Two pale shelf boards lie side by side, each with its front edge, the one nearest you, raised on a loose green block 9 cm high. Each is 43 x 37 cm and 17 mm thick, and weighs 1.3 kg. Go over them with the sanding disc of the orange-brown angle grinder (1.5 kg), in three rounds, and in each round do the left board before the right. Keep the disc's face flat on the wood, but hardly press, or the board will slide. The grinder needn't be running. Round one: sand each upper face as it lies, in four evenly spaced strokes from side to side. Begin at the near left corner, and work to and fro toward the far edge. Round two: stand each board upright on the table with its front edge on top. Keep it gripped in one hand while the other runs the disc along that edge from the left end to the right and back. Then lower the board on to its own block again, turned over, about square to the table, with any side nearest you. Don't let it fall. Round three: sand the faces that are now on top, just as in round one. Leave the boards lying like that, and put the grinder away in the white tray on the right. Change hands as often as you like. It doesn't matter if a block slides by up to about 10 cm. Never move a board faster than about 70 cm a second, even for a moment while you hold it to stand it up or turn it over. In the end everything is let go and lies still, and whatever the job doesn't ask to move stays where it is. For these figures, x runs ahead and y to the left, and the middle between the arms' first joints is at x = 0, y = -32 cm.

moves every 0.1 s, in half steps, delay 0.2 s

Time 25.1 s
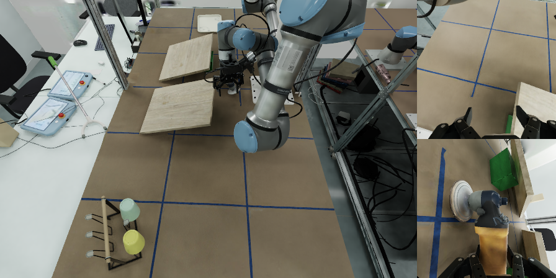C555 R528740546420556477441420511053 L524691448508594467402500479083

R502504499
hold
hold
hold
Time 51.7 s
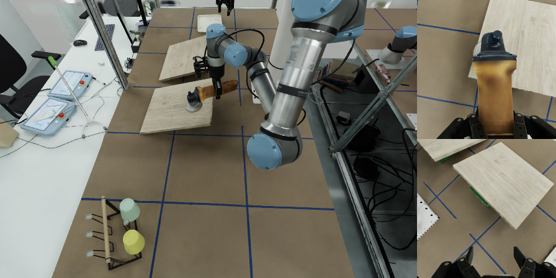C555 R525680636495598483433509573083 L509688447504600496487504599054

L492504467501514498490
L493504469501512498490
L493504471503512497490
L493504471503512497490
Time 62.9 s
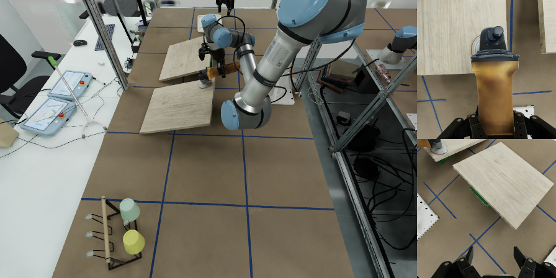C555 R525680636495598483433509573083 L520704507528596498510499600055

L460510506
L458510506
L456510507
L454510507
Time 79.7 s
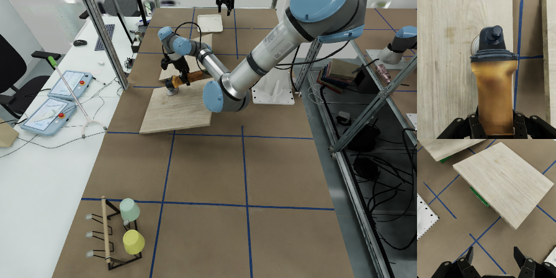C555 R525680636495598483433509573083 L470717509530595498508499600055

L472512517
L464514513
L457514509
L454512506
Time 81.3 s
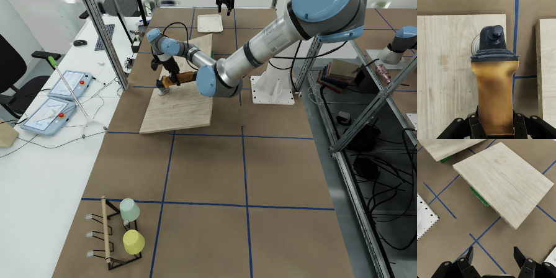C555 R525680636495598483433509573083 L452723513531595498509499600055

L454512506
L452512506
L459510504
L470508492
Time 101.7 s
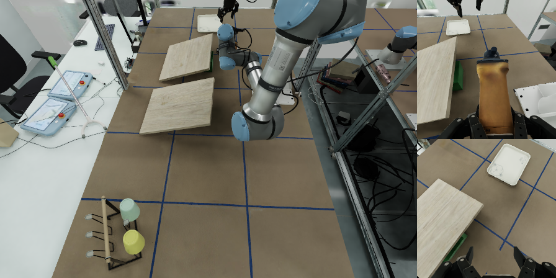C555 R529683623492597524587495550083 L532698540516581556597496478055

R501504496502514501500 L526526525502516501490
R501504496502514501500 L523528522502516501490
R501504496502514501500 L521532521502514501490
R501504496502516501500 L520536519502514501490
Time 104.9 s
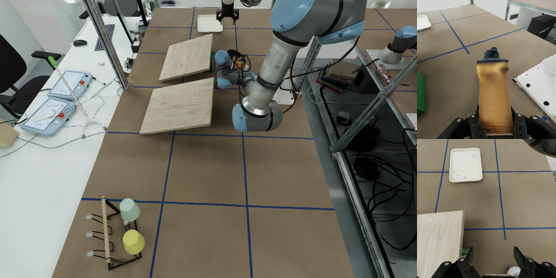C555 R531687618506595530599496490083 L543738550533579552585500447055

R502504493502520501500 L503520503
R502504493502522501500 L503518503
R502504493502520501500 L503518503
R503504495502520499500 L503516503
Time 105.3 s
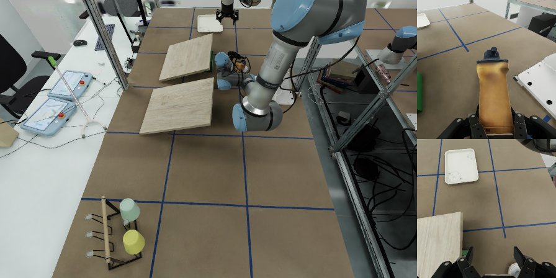C555 R531688617508595530598497483083 L543741550533579552585500447055

R501504496502516499500 L503512503
R501504496502518499500 L503510503
R501504496502520501500 L504510505
R502504493502524501500 L504508505
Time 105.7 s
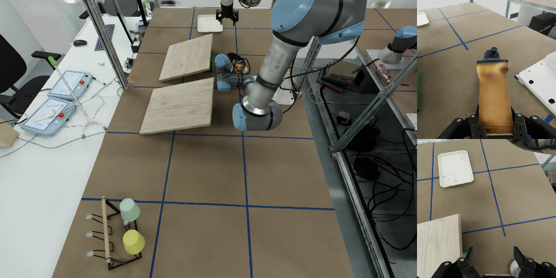C555 R531688617511595531597497475083 L543743550533579552585500447055

R502504493502524501500 L504508505
R502504493502524501500 L503508503
R501504496500520500500 L503506503
R501504496500518500500 L503506503
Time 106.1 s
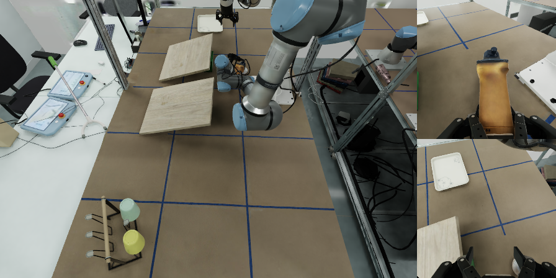C555 R531689616513594530594498466083 L543744550533579552585500447055

R501504496500516500500 L503506503
R501504496500514500500 L503506503
R501504496502514501500 L503506503
R501502496502516501500 L504506505
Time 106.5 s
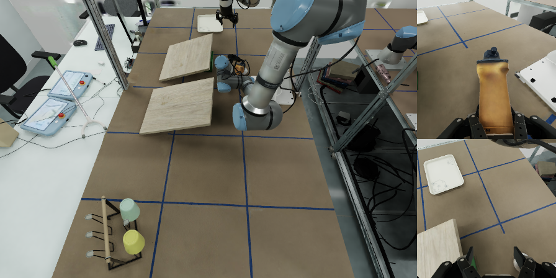C555 R532689615515594530591498459083 L543745550533579552585500447055

R501502496502516501500 L503506503
R501502496502516499500 L503508503
R503504495502516499500 L503506503
R502504493502518499500 L503504503
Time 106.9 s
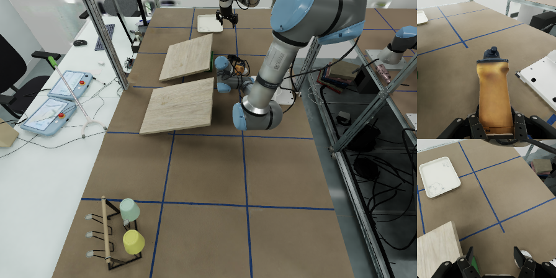C555 R532689615516594529589499454083 L543746550533578553585500447055

R503504495500516500500 L505502503
R501502496501512502500 L505500503
R499502498500508500500 L505500503
L505500503
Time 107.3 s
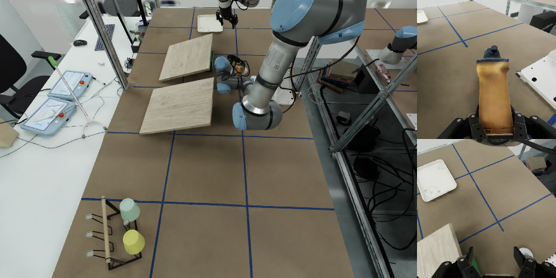C555 R532690614518594529585499448083 L543746550532579553585500447055

L505500503
L505500503
L505500503
L505500503
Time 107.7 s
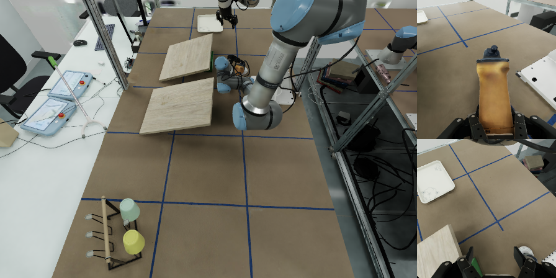C555 R532690614519594528584500446083 L543746550532579553585500447055

L505500503
L505500503
L505500503500502500520
L505500503500502500520
L505500503500502500520
L505500503499502498520
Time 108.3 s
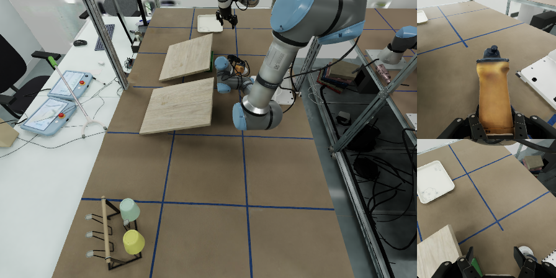C555 R532690614519594528584499446083 L543746550532579553585500447055

L502500501499502498515
hold
L499504496
L497504497
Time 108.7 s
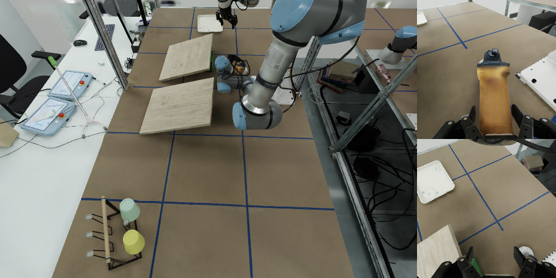C555 R532690614519594528584499446083 L544746551533578553584500446075

L497502497
L495500497
hold
hold
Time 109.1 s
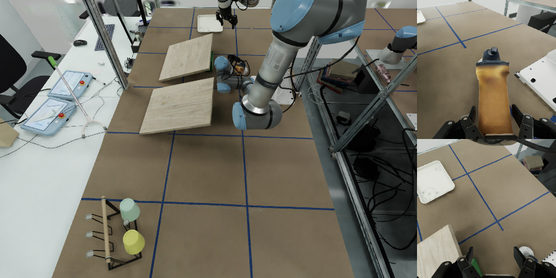C555 R532690614519594528584499446083 L544746551534578552584500446075

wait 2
L499488496
L498478492501498502500
L495468489
L492462488
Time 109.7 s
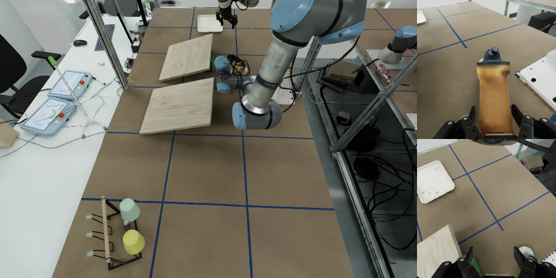C555 R532690614519594528584499446083 L543745550534578552584500446075

L492466488
L492464488501498502500
L494464487
L493460485
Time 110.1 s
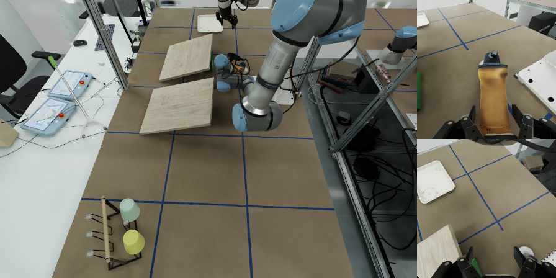C555 R532690614519594528584499446083 L542741549532579553585501447075

L493458485501498502500
L493456483
L493454483499496502500
L493454483
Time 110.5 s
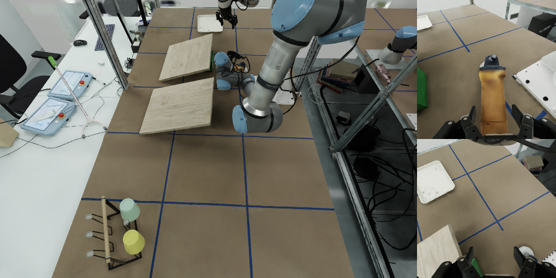C555 R532690614519594528584499446083 L541736547531579553585502448075

L494460487
L494460487
L493460485501498502500
L493458485
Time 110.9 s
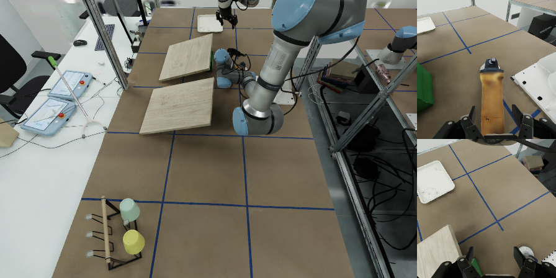C555 R532690614519594528584499446083 L540731545530579553586502449075

L495456483
L495454483501498502500
L495454483
L495454483501498502500
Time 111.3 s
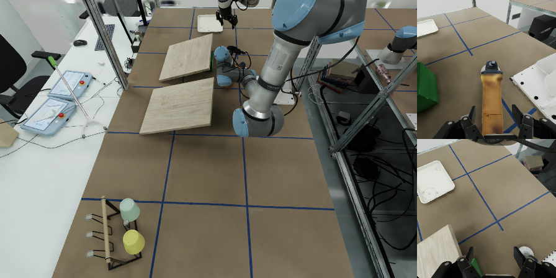C555 R532690614519594528584499446083 L539726543529579554586503449075

L495454485
L495454485501498502500
L495454483499498502500
L497454482
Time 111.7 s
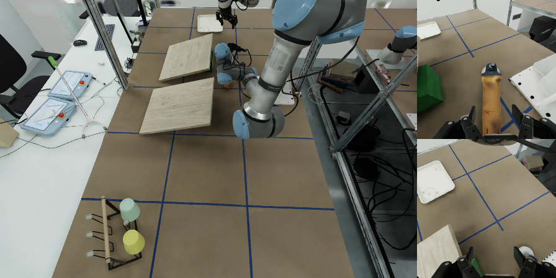C555 R532690614519594528584499446083 L539721541528579554587504450075

L497454482499498504500
L495454483
L495454483
L495454483501496502500
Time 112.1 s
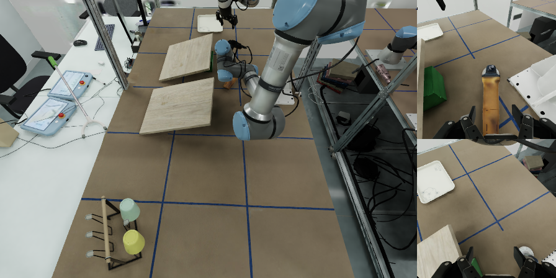C555 R532690614519594528584499446083 L538715539527580554587504451075

L495454483
L494456479501496502500
L493458475
L492460473501498504500
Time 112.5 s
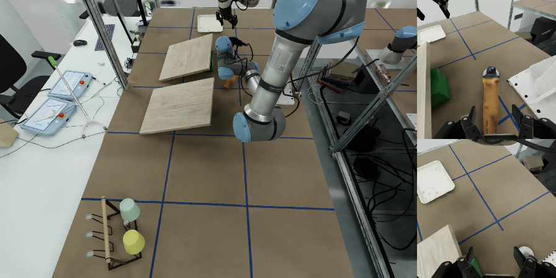C555 R532690614519594528584499446083 L537709537525580555587505452075

L491462471
L491462469499498504500
L491464469
L491462469499496504500
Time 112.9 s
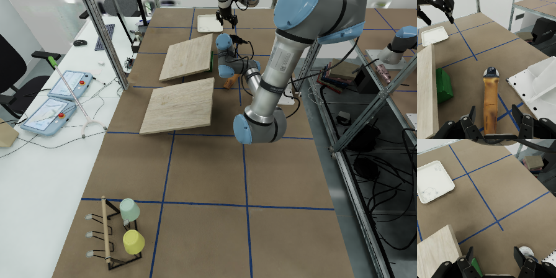C555 R532690614519594528584499446083 L536705534523580555588507453075

L491464469
L490470466
L487474462501496504500
L486480460
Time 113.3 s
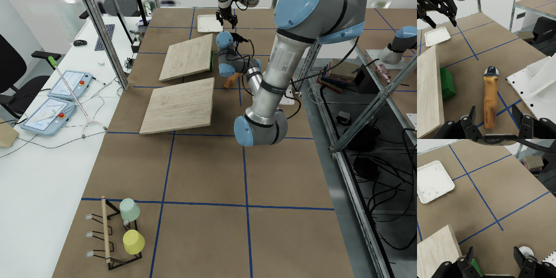C555 R532690614519594528584499446083 L535700530521581555588508454075

L485482458501496504500
L485482457
L485484457501496504500
L485484457
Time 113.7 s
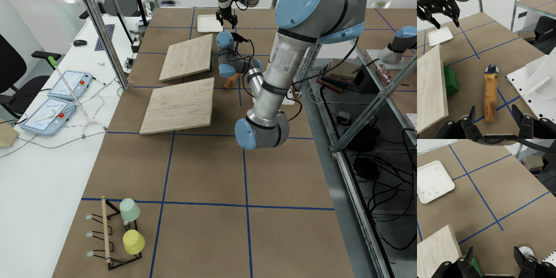C555 R532690614519594528584499446083 L533698525519581556589510455075

L485484458499496504500
L485488457497494505500
L483492457494492508500
L482496455493490511500
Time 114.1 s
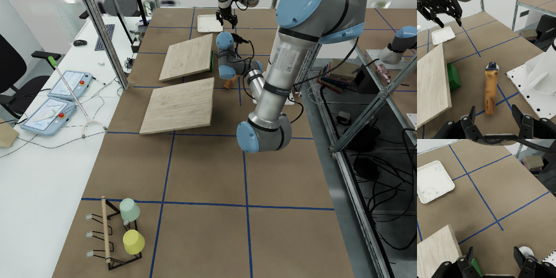C555 R532690614519594528584499446083 L531696520517581556589511457075

L480498454491490511500
L482498453491490511500
L485500465492492509500
L485500465488488514500
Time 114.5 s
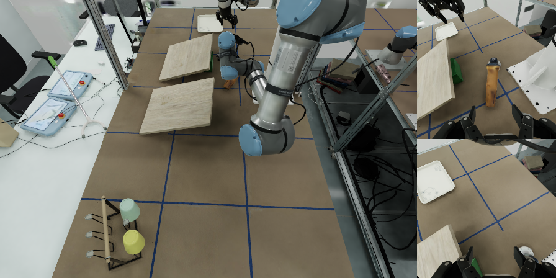C555 R532690614519594528584499446083 L529695514511584554591514460075

L485502463482486518500
L486502460477484521500
R500502487 L486502460476484524500
R503504476 L486502460474486525500
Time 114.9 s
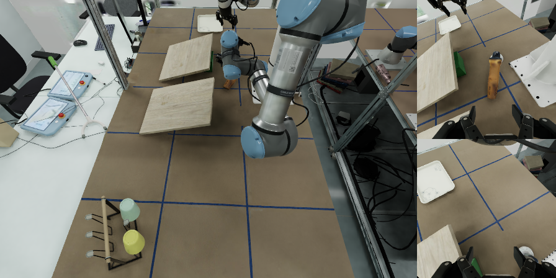C555 R532690614519594528584499446083 L527695510504587550592517464075

R504506465 L487502462474488525500
R504508459 L487502464475490522500
R504508457 L490502467479492519500
R503508455 L492500473480494516500
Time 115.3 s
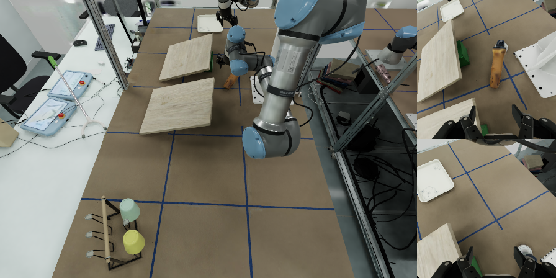C555 R532690611519594528584499446083 L525696505492591540592522468075

R505508453 L493500477484494515500
R505508453 L494500479484496515500
R504510451 L494500481485496513500
R504510451 L494500481485496513500
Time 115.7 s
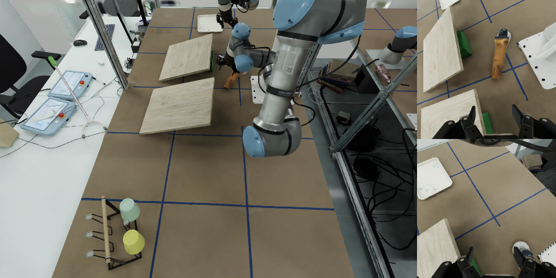C555 R533691606519594528584499446083 L524696502484593532591526468075

R503510455 L495500483487498512500
R503508455 L495500485487498512500
R505508455 L495500485487498512500
R505508453 L495500485487500512500
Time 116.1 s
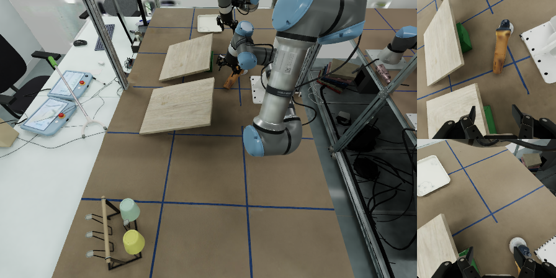C555 R533692600519594528584499446083 L523696499478594526590529468075

R505510453 L495498485487500512500
R504510451 L495498485487500512500
R504510451 L495500485487500512500
R504510451 L495500485487500512500
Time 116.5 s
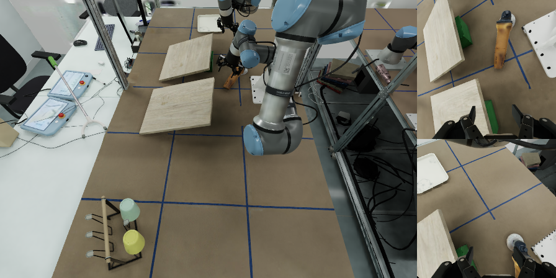C555 R533693594519594528584499446083 L522696497473594521589532467075

R504508457 L496500487488500510500
R504508457 L496500487488500510500
R503508455 L496500487489500512500
R503508453 L496500487487502512500
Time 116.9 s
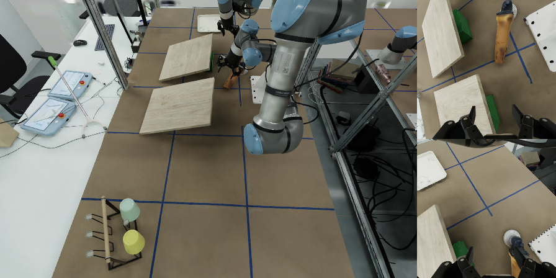C555 R534694589519594528584499446083 L521696495469594515587535466075

R505508453 L495500485487502512500
R504510451 L493500485487502512500
R504510451 L493498485487502512500
R504510451 L493498485487502512500
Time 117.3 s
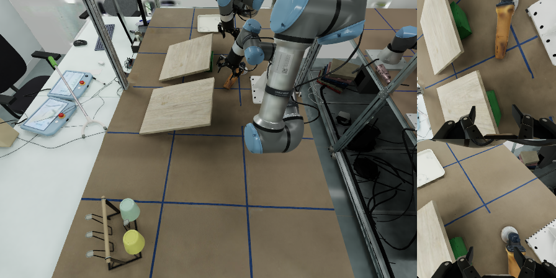C555 R534695583519594528584499446083 L520696492464593510585537463075

R504508457 L497498489489502512500
R504508457 L497500489489502512500
R503508455 L497500489489502512500
R503508453 L496500487489504512500
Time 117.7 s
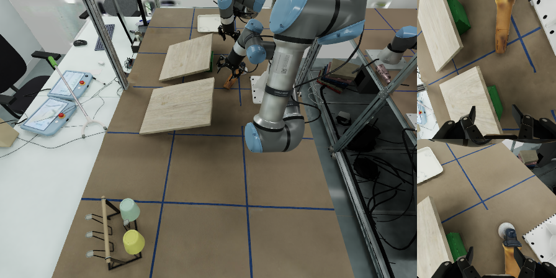C555 R535696578519594528584499446083 L519696491459591506583540461075

R505508453 L496500487489504512500
R504508451 L496500487487504512500
R504510451 L495500485487504512500
R504510451 L495500485487504512500
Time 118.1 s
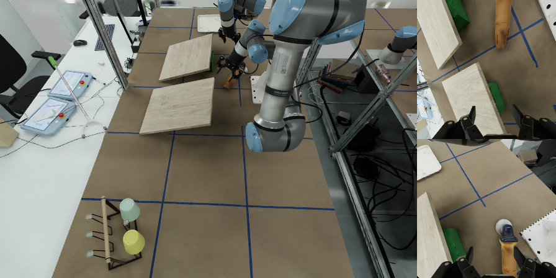C555 R535697572519594528584499446083 L518695489455589502581542458075

R504508457 L497500489488504510500
R504508457 L497500489488504510500
R503510455 L497500489489504512500
R505510455 L496500487489504512500
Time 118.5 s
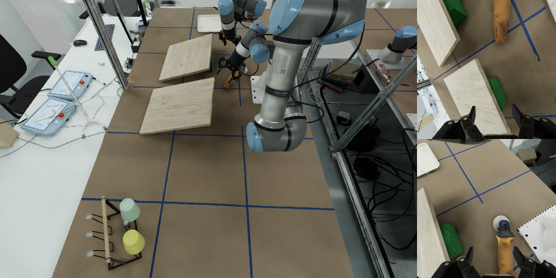C555 R536698567519594528584499446083 L517696487451587498578543455075

R505512453 L496498487489506512500
R504512451 L495500485489506512500
R504512451 L495500485487506512500
R504512451 L495500485487506512500
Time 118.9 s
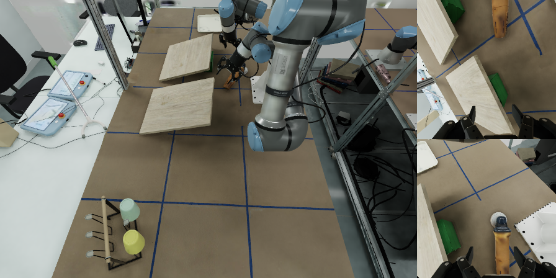C555 R536700561519594528584499446083 L516695485446584495575545451075

R504510457 L496500487489504512500
R504514459 L497500489489504512500
R505518461 L497500489489506512500
R505524461 L496500487489506512500
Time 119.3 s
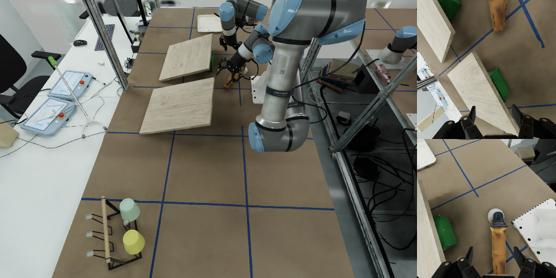C555 R536701556519594528584499446083 L516695483442581492572546448075

R504526459 L496500487489506512500
R504528459 L495502485489506512500
R504530459 L495500485489508512500
R504530459 L495500485489508512500
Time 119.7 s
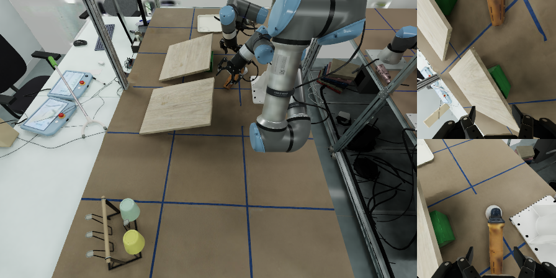C555 R537704551519594528584499446083 L515695481438578490568547444075

R504526465 L497500489491506511500
R504530472 L497500489491506511500
R506534477 L497500489491506511500
R505540482 L496502487489506512500
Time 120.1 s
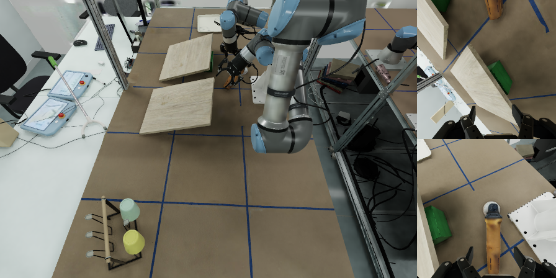C555 R537707547519594528584499446083 L514695480434574488564548440075

R506544484 L496502487489508512500
R506548486 L496502487489508512500
R505550488 L496502487487508512500
R505550488 L496502487488508514500
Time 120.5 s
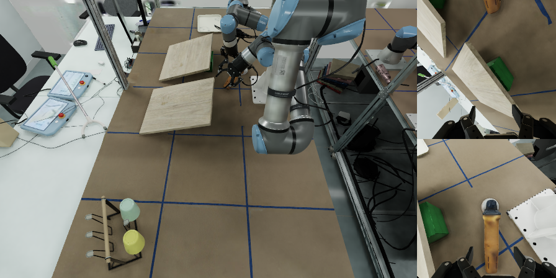C555 R538711544519594528584499446083 L513695478430570487560549437075

R505544490 L498502488489508512500
R505542494 L498502486491508511500
R504540499 L498502486491508511500
R504540501 L496502487491508511500
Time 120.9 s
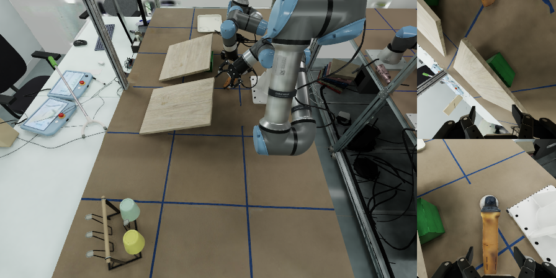C555 R538717543519594528584499446083 L513695476426566486556549433075

R503538503 L497502489491508511500
R503536503 L497502490491508511500
R503534503 L497502490493506511500
R503530503 L498502492492506509500
